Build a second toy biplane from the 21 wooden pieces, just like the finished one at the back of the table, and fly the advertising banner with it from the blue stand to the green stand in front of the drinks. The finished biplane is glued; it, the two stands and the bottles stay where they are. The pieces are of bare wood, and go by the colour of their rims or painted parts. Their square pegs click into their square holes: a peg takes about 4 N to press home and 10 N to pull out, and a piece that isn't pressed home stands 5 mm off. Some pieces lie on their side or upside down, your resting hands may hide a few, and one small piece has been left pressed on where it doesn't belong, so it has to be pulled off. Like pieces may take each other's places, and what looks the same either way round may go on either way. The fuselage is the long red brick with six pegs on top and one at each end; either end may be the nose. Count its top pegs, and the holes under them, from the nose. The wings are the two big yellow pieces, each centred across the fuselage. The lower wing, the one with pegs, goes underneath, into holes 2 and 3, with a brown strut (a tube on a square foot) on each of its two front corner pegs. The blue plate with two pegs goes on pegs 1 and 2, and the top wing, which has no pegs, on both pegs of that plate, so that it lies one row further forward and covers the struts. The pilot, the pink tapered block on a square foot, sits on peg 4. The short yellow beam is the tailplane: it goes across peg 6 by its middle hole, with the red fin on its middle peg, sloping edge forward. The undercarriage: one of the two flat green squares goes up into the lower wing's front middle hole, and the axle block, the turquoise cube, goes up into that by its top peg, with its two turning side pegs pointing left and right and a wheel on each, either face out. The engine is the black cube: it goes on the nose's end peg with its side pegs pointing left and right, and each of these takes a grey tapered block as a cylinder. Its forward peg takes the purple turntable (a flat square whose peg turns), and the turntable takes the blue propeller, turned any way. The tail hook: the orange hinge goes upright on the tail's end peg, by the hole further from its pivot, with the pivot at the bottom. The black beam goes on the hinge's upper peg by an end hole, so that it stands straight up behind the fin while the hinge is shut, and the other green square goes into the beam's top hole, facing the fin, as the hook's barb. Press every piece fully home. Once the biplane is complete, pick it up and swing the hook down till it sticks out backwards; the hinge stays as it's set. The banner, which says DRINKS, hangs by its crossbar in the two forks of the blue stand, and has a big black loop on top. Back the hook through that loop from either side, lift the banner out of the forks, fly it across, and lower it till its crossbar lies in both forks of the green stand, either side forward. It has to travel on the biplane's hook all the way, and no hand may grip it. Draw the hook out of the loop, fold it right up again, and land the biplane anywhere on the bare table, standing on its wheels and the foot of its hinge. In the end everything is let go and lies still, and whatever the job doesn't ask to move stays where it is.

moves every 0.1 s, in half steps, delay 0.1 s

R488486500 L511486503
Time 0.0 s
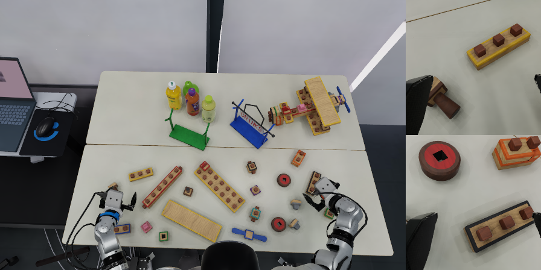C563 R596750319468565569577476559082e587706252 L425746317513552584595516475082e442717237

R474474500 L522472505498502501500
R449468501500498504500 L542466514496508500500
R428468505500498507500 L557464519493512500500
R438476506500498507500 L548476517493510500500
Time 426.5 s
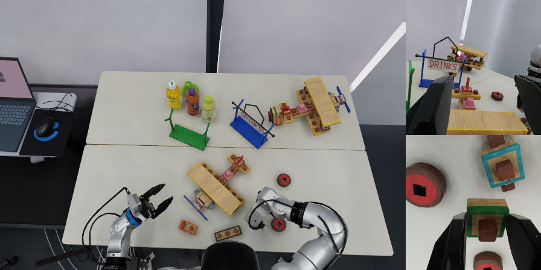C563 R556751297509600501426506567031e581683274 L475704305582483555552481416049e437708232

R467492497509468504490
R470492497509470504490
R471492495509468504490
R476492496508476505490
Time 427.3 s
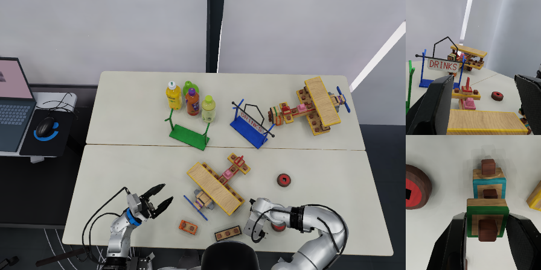C563 R551751295504599509410500544031e581683273 L475704305582483555552481416049e437708232

R488502496504484502490
R488496500504490502490
R490494504504494502490
R492494503504494502490
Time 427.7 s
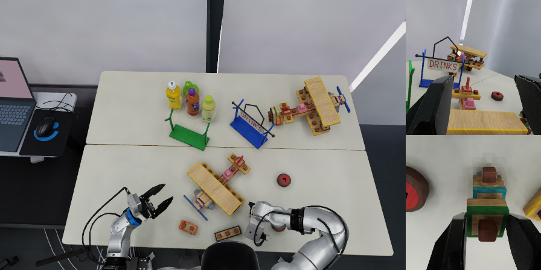C563 R550752294503599510408499538031e582683273 L475704305582483555552481416049e437708232

R492496503503494501490
R492496503
R492496503
R495496503
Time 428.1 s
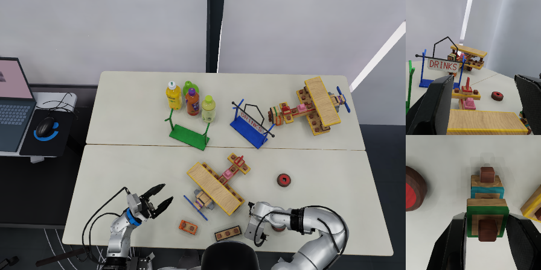C563 R550752294503599511407498537031e582683273 L475704305582483555552481416049e437708232

R495496503
R497498502
hold
hold
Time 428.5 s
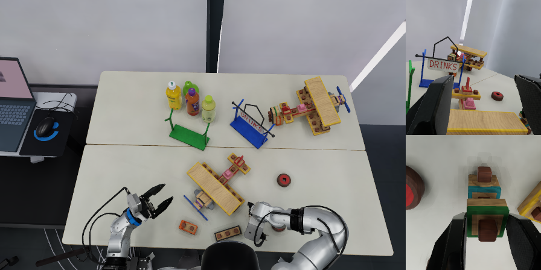C563 R549752294502599512407497536031e582683273 L475704305582483555552481416049e437708232

hold
R501502502
R502506503500502500490
R502506503
R503508501
R502508499
R502508499
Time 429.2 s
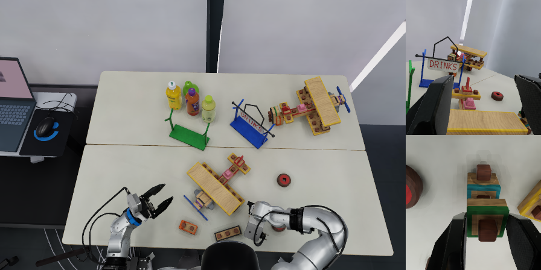C563 R549752295502599512407497536031e581683273 L475704305582483555552481416049e437708232

R503506498
R503506498
R503504498
R503504498
R503504498
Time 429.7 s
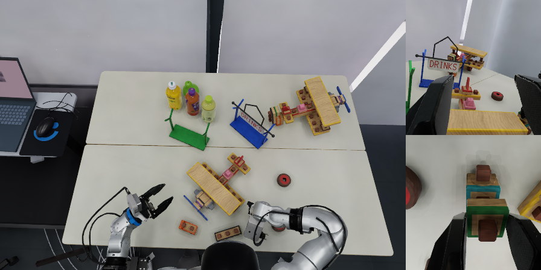C563 R549753295502599512407497536031e581684274 L475704305582483555552481416049e437708232

R502502496
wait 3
R500500500
R500502500
hold
R501502502
R498504501
R498504501
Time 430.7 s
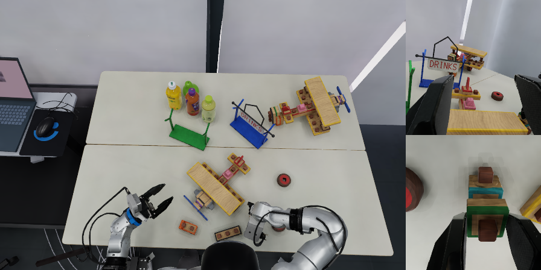C563 R549753295502599512407498536031e581684273 L475704305582483555552481416049e437708232

R500504500
hold
R500504500
R500504500
R500504500
